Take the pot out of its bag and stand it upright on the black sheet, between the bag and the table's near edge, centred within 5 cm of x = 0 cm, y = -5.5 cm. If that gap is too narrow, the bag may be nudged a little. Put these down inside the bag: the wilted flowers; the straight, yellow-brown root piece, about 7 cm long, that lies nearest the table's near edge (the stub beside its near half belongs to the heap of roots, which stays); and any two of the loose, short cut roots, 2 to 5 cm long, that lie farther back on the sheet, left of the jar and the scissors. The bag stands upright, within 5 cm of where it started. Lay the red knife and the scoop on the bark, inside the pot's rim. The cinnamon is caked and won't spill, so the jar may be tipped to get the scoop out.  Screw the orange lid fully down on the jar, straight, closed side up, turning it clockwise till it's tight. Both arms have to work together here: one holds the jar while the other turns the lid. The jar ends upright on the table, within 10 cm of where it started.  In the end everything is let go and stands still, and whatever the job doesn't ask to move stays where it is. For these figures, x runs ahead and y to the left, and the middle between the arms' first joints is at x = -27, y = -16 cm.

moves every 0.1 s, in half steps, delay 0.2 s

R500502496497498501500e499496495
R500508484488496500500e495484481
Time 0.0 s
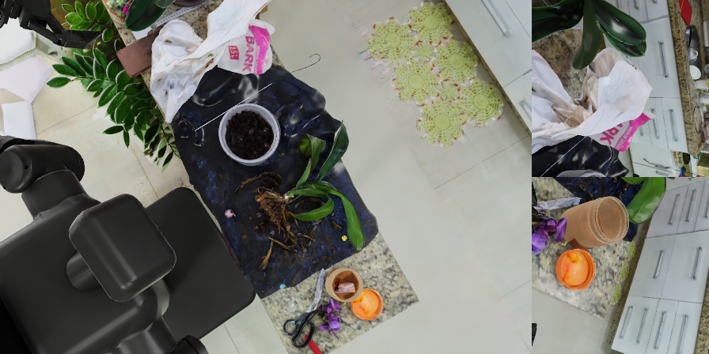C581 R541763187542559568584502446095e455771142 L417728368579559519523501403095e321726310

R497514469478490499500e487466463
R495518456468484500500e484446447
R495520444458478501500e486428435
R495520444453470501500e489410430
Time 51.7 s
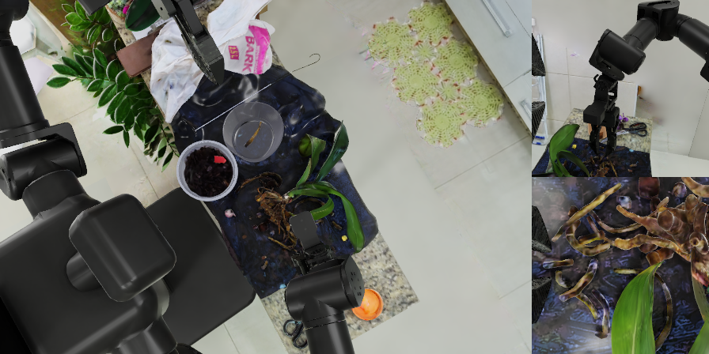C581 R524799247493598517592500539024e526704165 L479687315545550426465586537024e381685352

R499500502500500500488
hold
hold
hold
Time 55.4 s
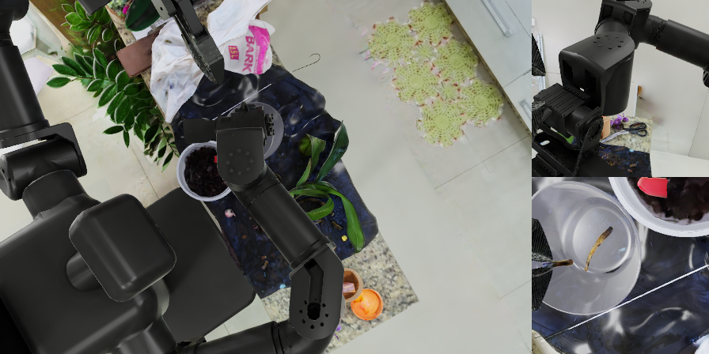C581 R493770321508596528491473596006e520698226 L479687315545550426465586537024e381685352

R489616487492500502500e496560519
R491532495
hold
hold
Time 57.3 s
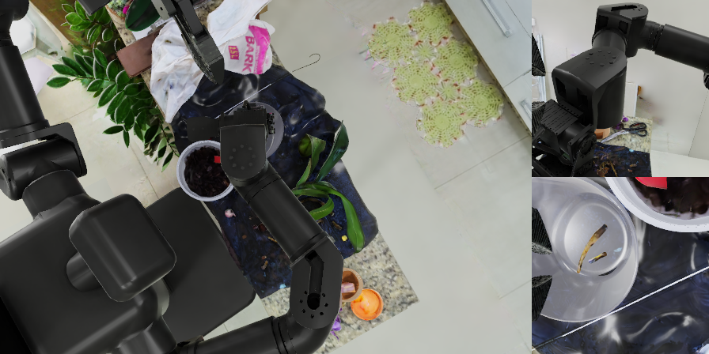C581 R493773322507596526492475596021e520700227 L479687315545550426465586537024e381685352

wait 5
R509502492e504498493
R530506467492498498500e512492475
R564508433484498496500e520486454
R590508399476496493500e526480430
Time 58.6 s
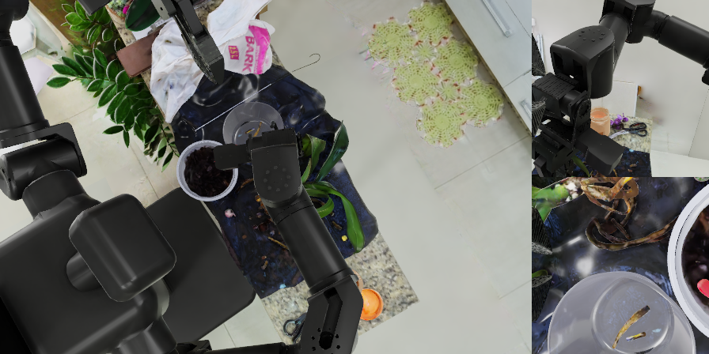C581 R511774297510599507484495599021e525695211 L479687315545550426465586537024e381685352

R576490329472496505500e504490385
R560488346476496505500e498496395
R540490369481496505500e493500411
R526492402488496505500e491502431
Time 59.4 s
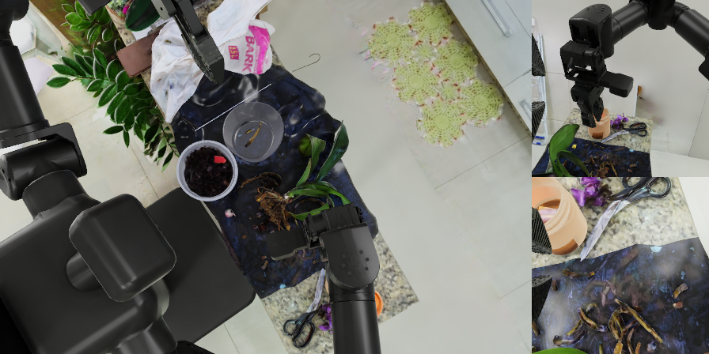C581 R532772245506597476476524594021e526692177 L479687315545550426465586537024e381685352

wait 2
R503534502e504512505
R510610499e513538514
R507672483e519560520
R496654475e513556517
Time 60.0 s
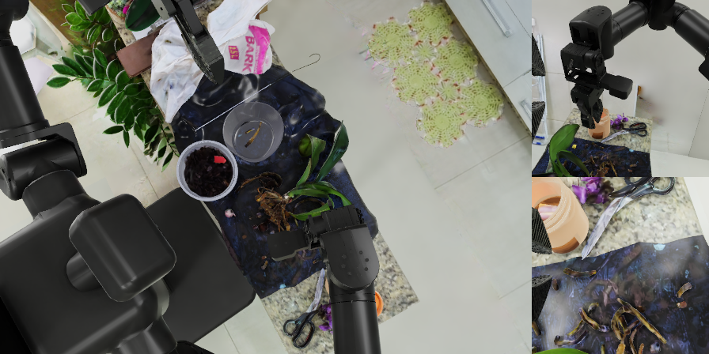C581 R534777245507597478476523594021e527694177 L479687315545550426465586537024e381685352

R490576481e507530508
R496520495
R498506499
R498506499
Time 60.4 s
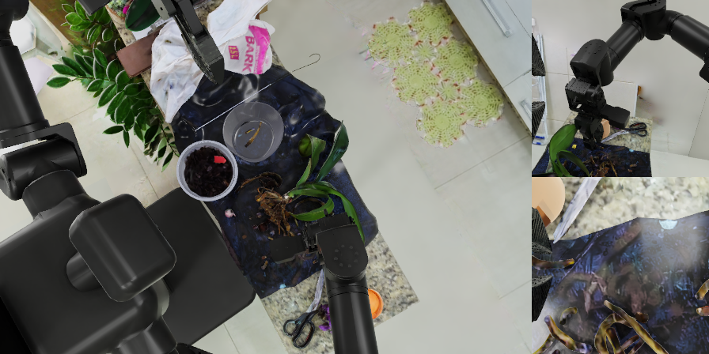C581 R534799243506597477476524594021e529702179 L479687315545550426465586537024e381685352

R498506499
R498506499
R498506499
R498506499
R498506499
R498506499
R498506499
R498506499
R498506499
R498506499
R498506499500500500487
R498506499500500500487
R498506496500500500490
R498504496
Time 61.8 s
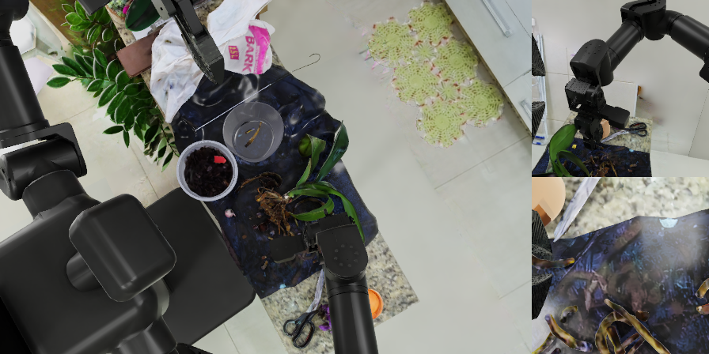C581 R534799243506597477476524594015e529702179 L479687315545550426465586537024e381685352

R498504496
R498504496
R498504496499500502504
R498504496
R498504496
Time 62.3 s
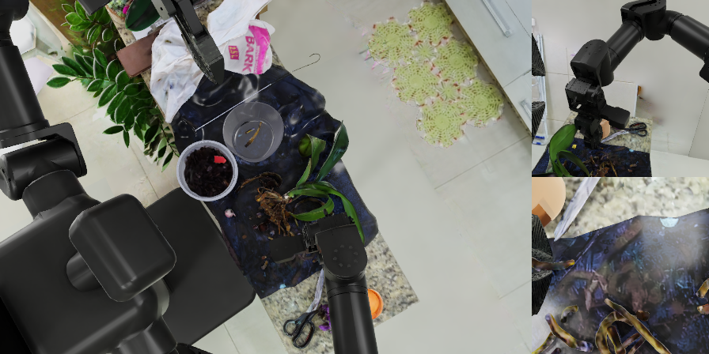C581 R534799243506597477476524594012e529702179 L479687315545550426465586537024e381685352

R498504496
R498504496
R498504496
R498504496
R498504496
R498504496
R501470498e498488496
R503392499497502501500e489460482
R508326507e480438470
R508342514507498495500e482446471
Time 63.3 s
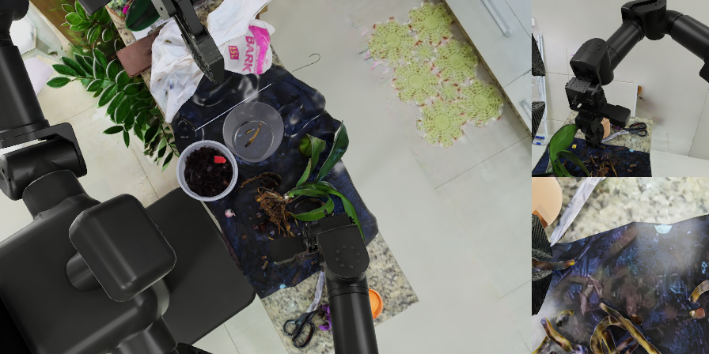C581 R533795241504597475475526594012e528700178 L479687315545550426465586537024e381685352

R506420510507498495500e489472482
R504476505
R502494501
R502494501
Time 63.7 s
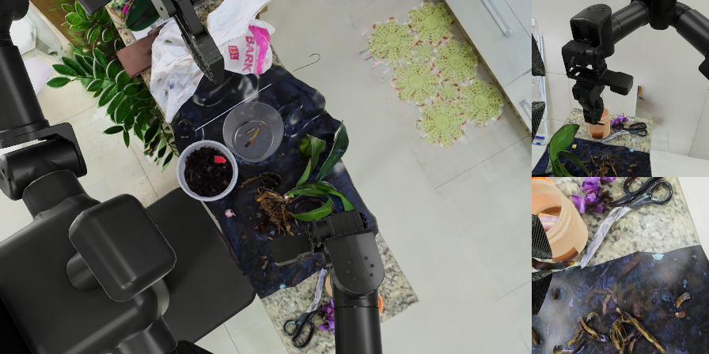C581 R534772242505597476476524594012e526693174 L479687315545550426465586537024e381685352

R502494504
R502494504
R501496503
hold
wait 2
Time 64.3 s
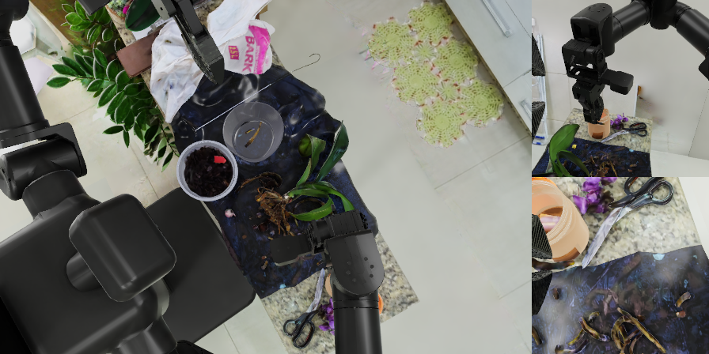C581 R534772242506597477476524594012e526692175 L479687315545550426465586537024e381685352

hold
R499500518503498499500e502496513
R492498567509492496500e505490544
R480496632517486491500e508484587
R454498686525478489500e503482624
R417500719532470493500e493486646
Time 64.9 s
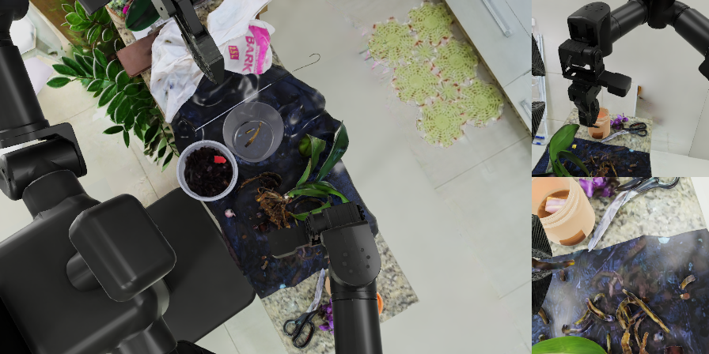C581 R533771252509598482473519594012e526691181 L479687315545550426465586537024e381685352

R379498733536466497500e479492654
R350498723536466502500e467500651
R337498690532468504500e458508635
R353498642525474505500e459512605
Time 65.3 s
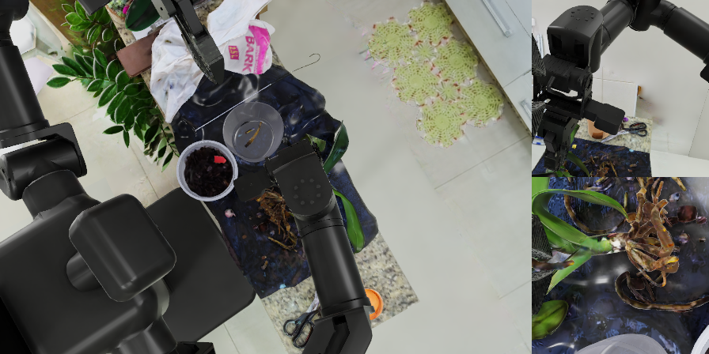C581 R515770297513599510456497590012e524688207 L479687315545550426465586537024e381685352

R400500583513482505500e471510567
R456504533505492503500e487506527
R492504507
hold
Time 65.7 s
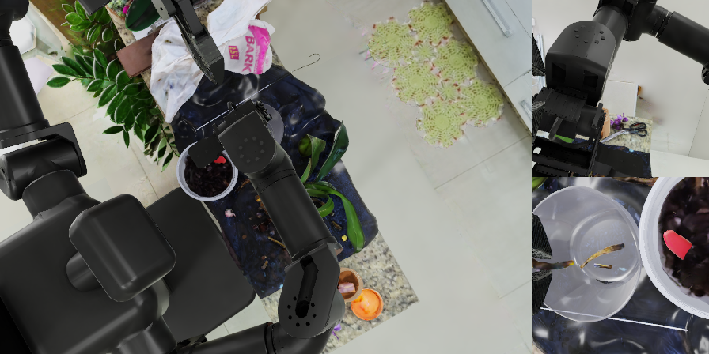C581 R491769322507596526443482580012e518689226 L479687315545550426465586537024e381685352

hold
hold
R506558501e506532510
R504658500e512590523
R491690488e510608527
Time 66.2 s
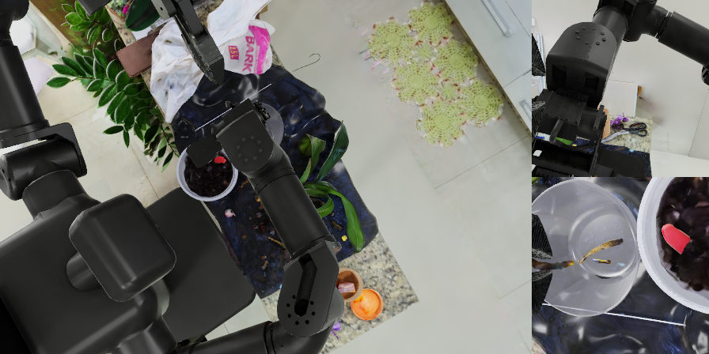C581 R491770323508596528443481580012e518691227 L479687315545550426465586537024e381685352

R478618478493498505500e504566516
R484534491
hold
hold
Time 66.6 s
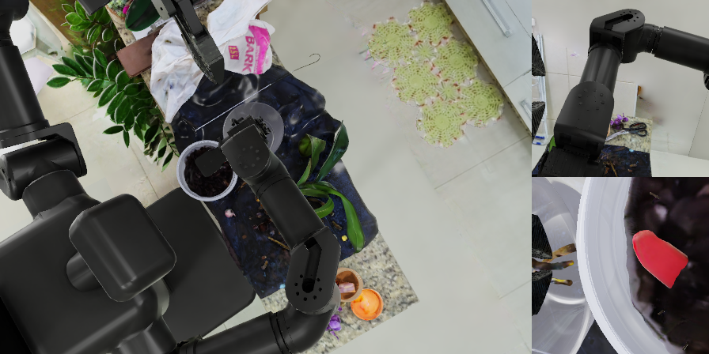C581 R491795321507596526443482580012e519704229 L479687315545550426465586537024e381685352

hold
R499498502500500500514
R499498502500500500513
R500500500500500500510
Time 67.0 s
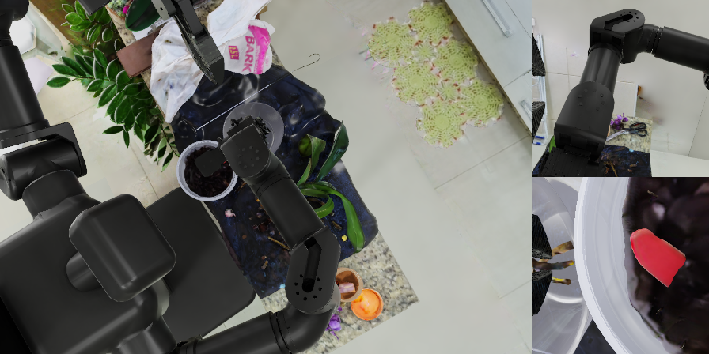C581 R490795322507596527443482580013e519705230 L479687315545550426465586537024e381685352

hold
hold
hold
hold
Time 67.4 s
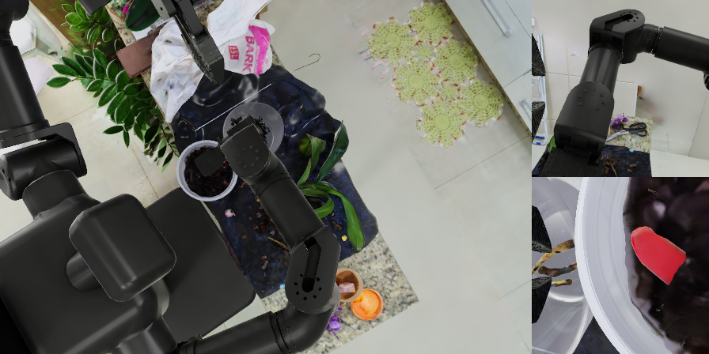C581 R490795322507596527443482580024e519704229 L479687315545550426465586537024e381685352

R503452502e501480494
R503360502e500444479
R503328506e500432475
R503394511506500497500e499460486
R502472504
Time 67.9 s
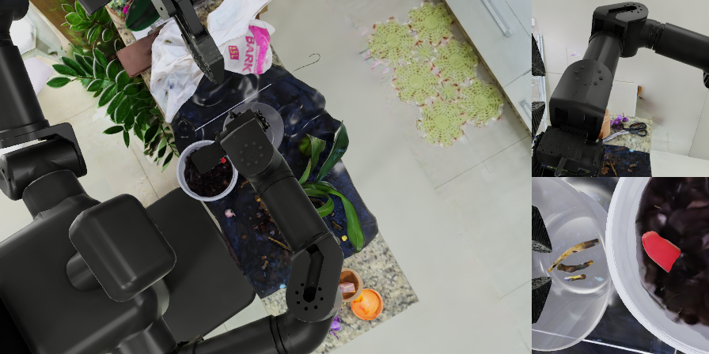C581 R490780321506597525443483580024e520700228 L479687315545550426465586537024e381685352

hold
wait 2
R505498496e503502495
R515496486499502502500e511504481
R528492470499502506500e522510462
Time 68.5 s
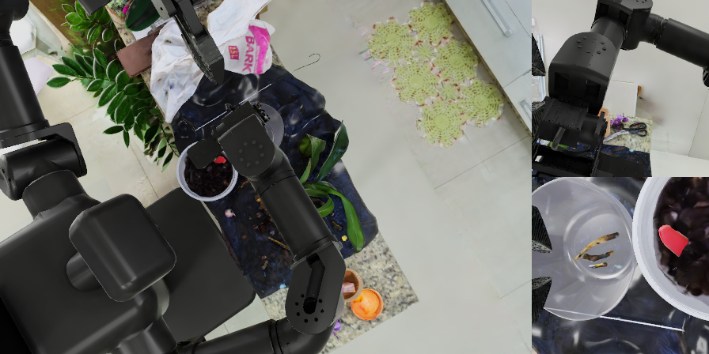C581 R490772322507596527442482580024e520696225 L479687315545550426465586537024e381685352

R545490454500502509500e531516442
R558488439500504509500e536520421
R570488422500506509500e536526405
R576488407501506510500e534530388
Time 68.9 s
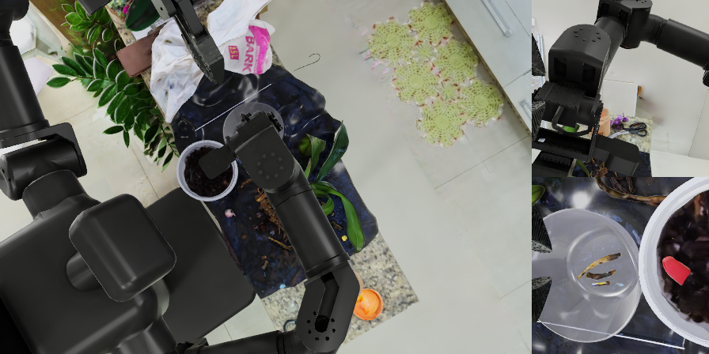C581 R497770314504597526443481580024e524698217 L479687315545550426465586537024e381685352

R583490391502508508500e527532372
R587494375501508505500e516534362
R585498362500508504500e501534356
R582502351499510502500e486532354
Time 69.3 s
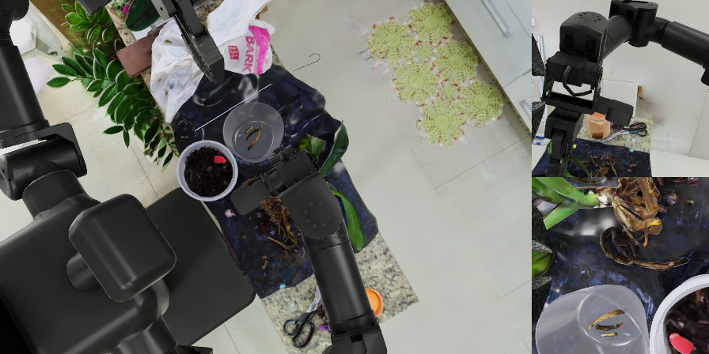C581 R511768295499597526447478582024e529703195 L479687315545550426465586537024e381685352

R574504342497510498500e471530352
R564506334496512495500e455524357
R554508333494512494500e442518363
R542508333491512492500e432512374
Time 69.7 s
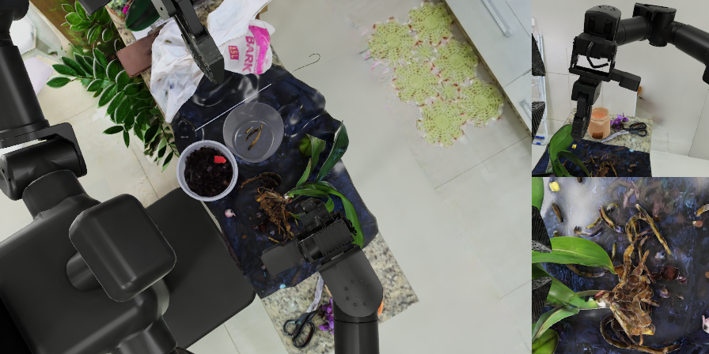C581 R527768264501597524450480584024e526709166 L479687315545550426465586537024e381685352

R531508340490510490500e425506389
R521506351490510490500e422500403
R511504364487510490500e424496420
R505500383489508491500e431494435
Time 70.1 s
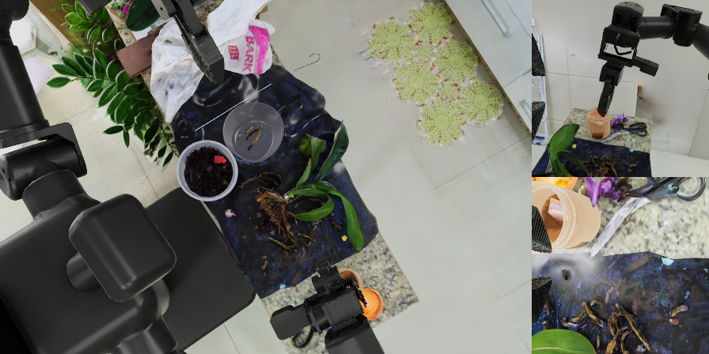C581 R534769232509598517454488588024e513711142 L479687315545550426465586537024e381685352

R501498406491506492500e441492450
R499500428491506495500e455492465
R497502457494504499500e474494481
R498500483e489498491
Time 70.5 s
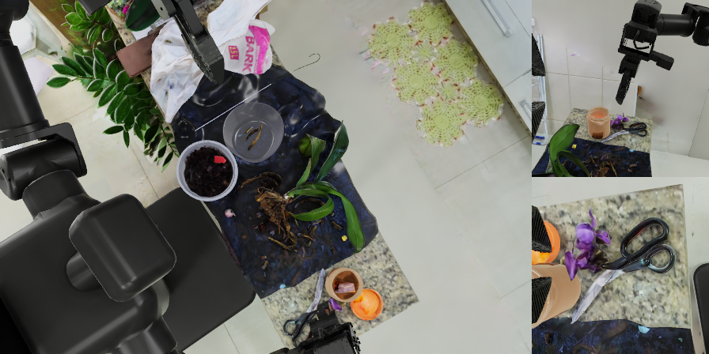C581 R535769210515598509458498591024e500710130 L479687315545550426465586537024e381685352

R498500496
hold
hold
hold
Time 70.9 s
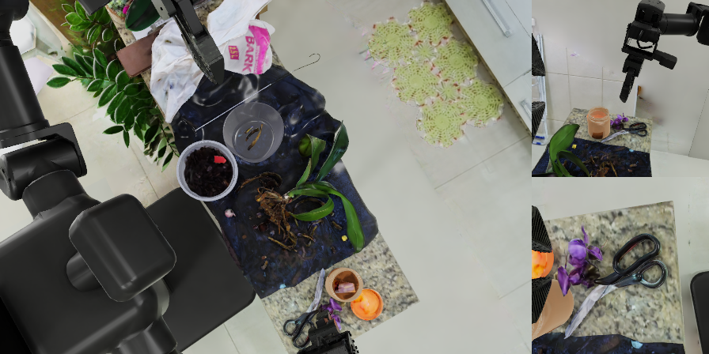C581 R535770206516599507459500591024e498710128 L479687315545550426465586537024e381685352

R500498500500500500540
R500498500500500500540
R500498500500500500540
R500500500500500500537
R500500500500500500526
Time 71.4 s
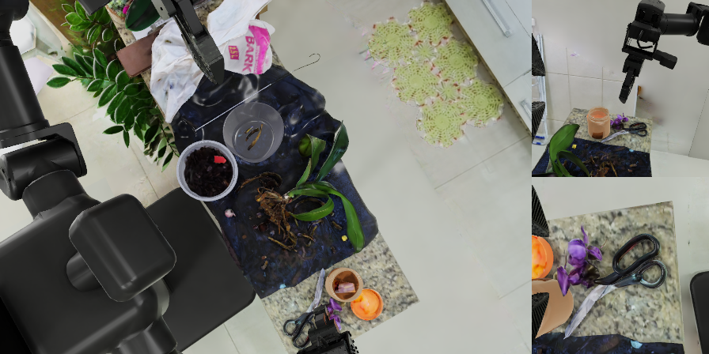C581 R535770206515599507459500591057e498710128 L479687315545550426465586537024e381685352

R500500500500500500516
R500500500500500500506
hold
hold
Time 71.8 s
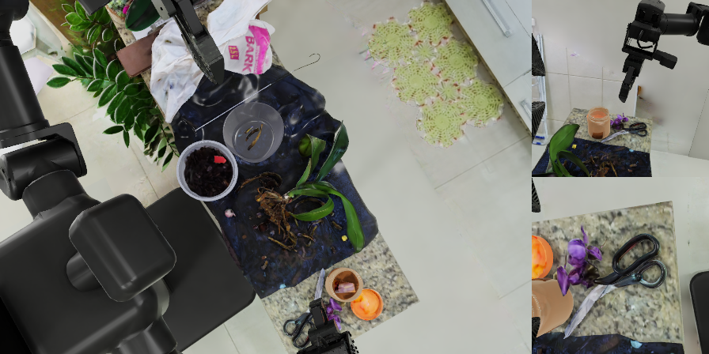C581 R535770206515599507459500591088e498710128 L479687315545550426465586537024e381685352

hold
R505512503e502500501
R514548508e509504505
R520590509e515508511
R518620505e518510513
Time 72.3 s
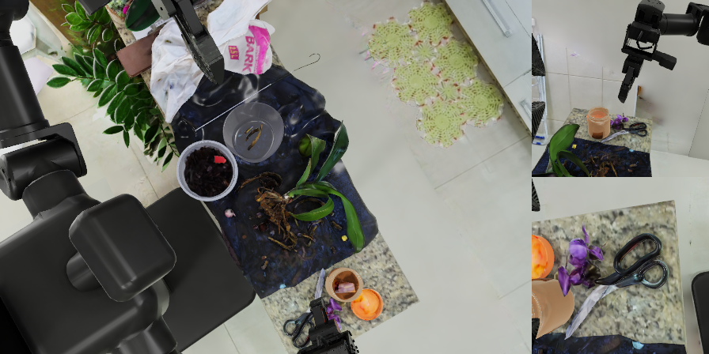C581 R536772207516598507459500591089e498710129 L479687315545550426465586537024e381685352

R513626501e518512513
R503614495498496503500e516514512
R496578495498496503500e511510509
R495534497e506504506
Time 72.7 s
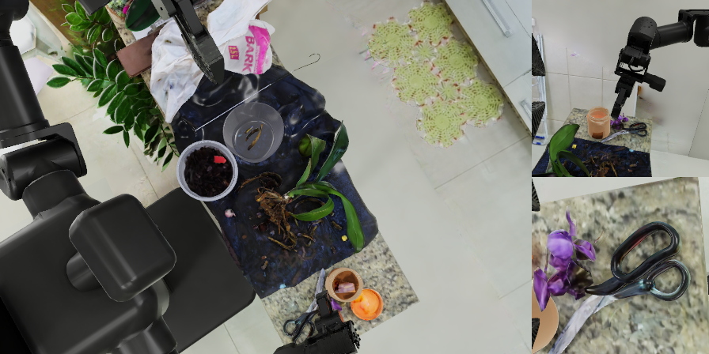C581 R541793208517598508458500591089e501712131 L479687315545550426465586537024e381685352

R498508499
R500502500
hold
hold
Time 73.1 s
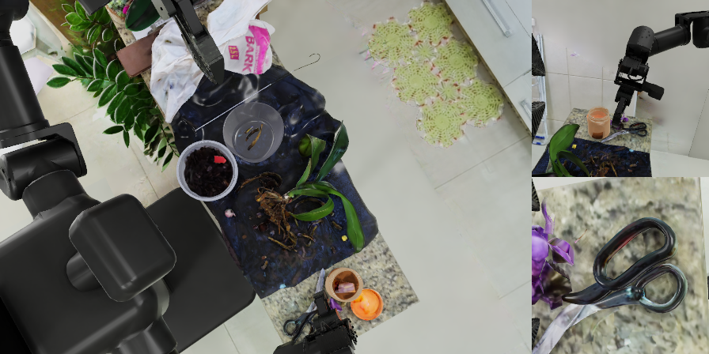C581 R540800207516598507457500590089e502713132 L479687315545550426465586537024e381685352

R498502499500500500460
R500502500500500500460
R500500500500500500460
R500500500500500500460
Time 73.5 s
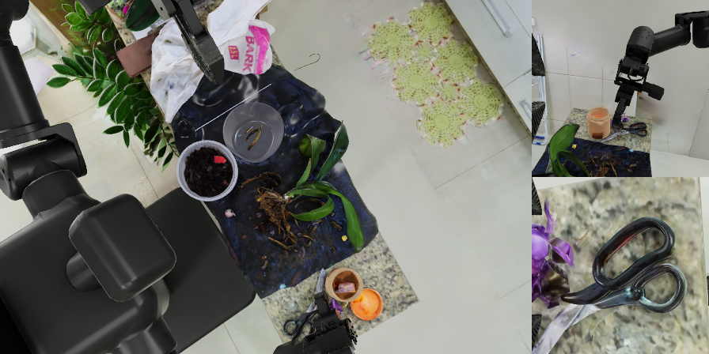C581 R540800207516598507457500590075e502713132 L479687315545550426465586537024e381685352

R500500500500500500460
R500500500500500500460
R500500500500500500460
R500500500500500500460
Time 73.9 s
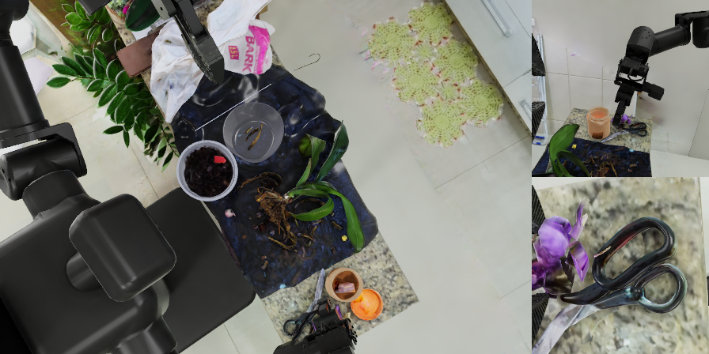C581 R540800207516598507457500590052e502713132 L479687315545550426465586537024e381685352

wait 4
R500492500e500500500
R502474501e500500500
R505448503500504500490e500498500
R511422504e500498500
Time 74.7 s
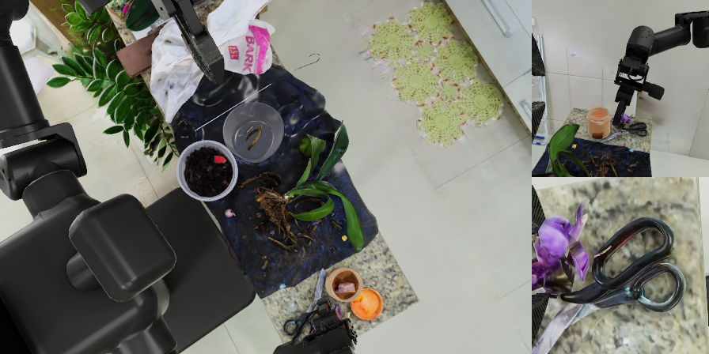C581 R540799207515599507457500590052e502713132 L479687315545550426465586537024e381685352

R511406504500502500490e500500500
R510398503e502500501
R510398506e500500500
R507406504504496493490e500500500
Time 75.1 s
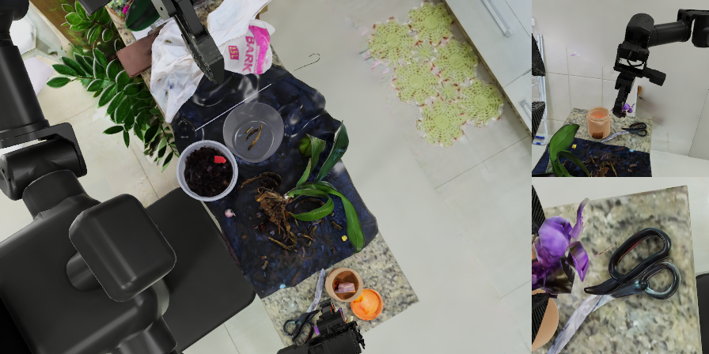C581 R540784207513599505459500591052e502712131 L479687315545550426465586537024e381685352

R505424503504496493490e498500499
R503450502e500502500
R503478502e500502500
R503492502
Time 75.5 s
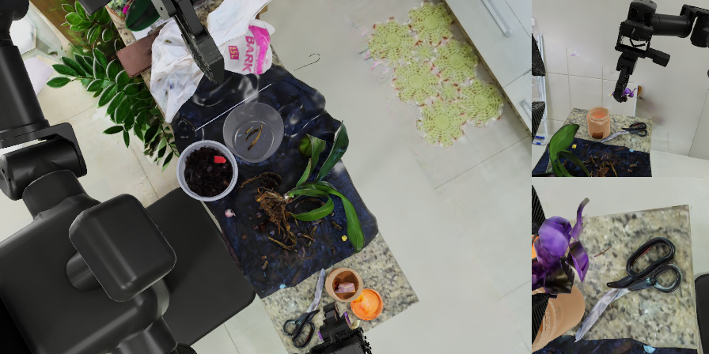C581 R540768207515599507457500590052e502712131 L479687315545550426465586537024e381685352

hold
hold
hold
hold
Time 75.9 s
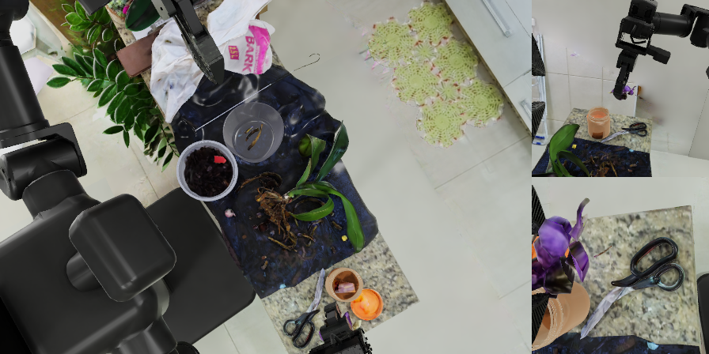C581 R540767208516599507457500590052e503712132 L479687315545550426465586537024e381685352

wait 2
R501500503e503498502
R506496517500498500490e514494512
R511492541e533486528
R515490563501496503490e546480545
R513488583501494503490e558474560
R511486603e563470575
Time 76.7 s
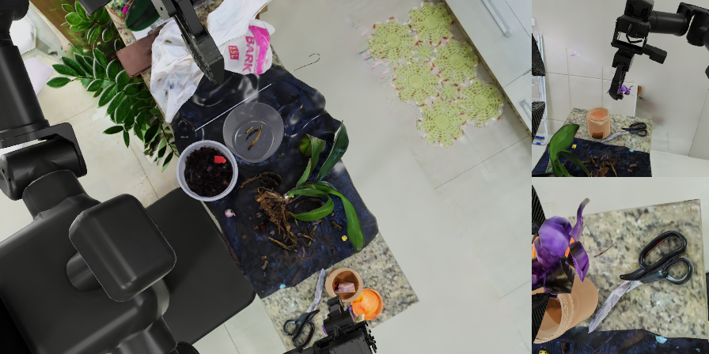C581 R542765213515599508457500590052e507710136 L479687315545550426465586537024e381685352

R507484621499494502490e567468593
R497484639499492502490e567466609
R484488654501490503490e561468624
R467492663501490503490e550472634
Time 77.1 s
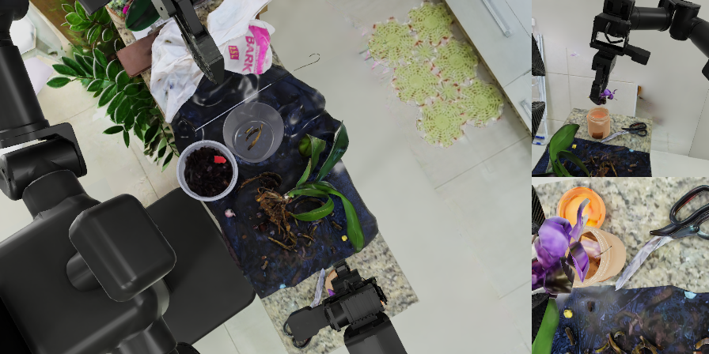C581 R544762234514599508455499589052e518704151 L479687315545550426465586537024e381685352

R452496669501492503490e538474644
R433500671502490504490e525478650
R416504668502490504490e511484651
R404508661502490504490e497490650
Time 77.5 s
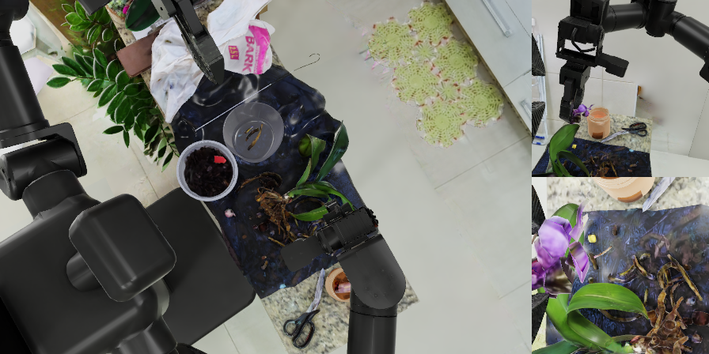C581 R538760267511599510452497587052e528699178 L479687315545550426465586537024e381685352

R391512652501490505490e484494645
R383514636501490505490e471498635
R381516621502490504490e465502623
R384516602502492504490e459504608
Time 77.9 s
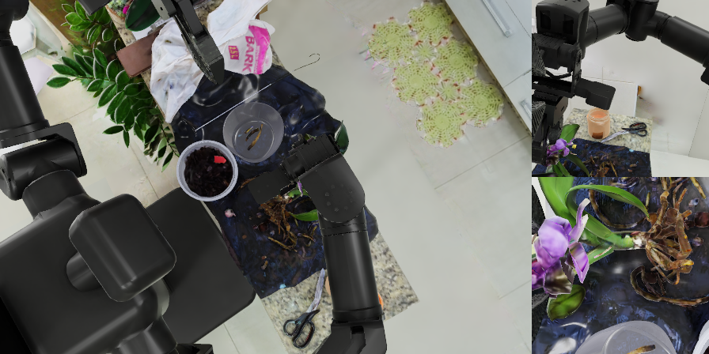C581 R520762298508599512448494585052e527696206 L479687315545550426465586537024e381685352

R392516584500494504490e459504592
R411514564500494504490e463506573
R430510546501494503490e471506550
R457506526e483504530
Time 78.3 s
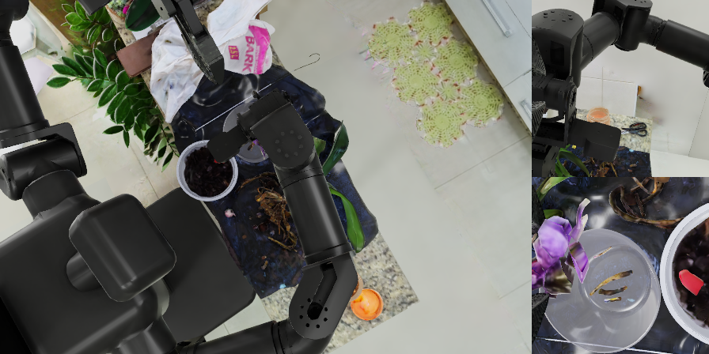C581 R499764317505599513445492583052e520696226 L479687315545550426465586537024e381685352

R480504511e493502512
R493502505
R496502502
R496502502
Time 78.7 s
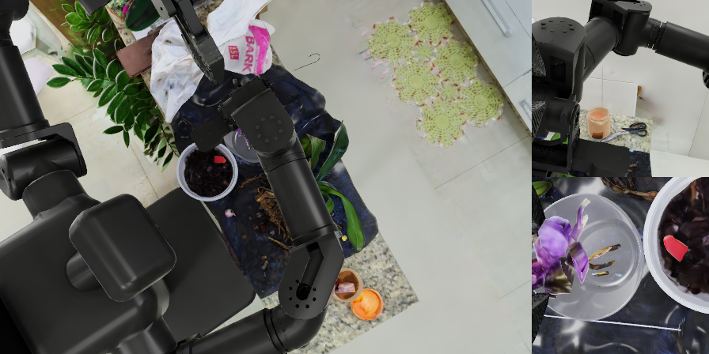C581 R492765322504599513443492582052e516697233 L479687315545550426465586537024e381685352

R497502501
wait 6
R501558505500502500490e501522505
R501666505e503562515
R497702489e502574517
R493620480495498501490e500544509
R496530491
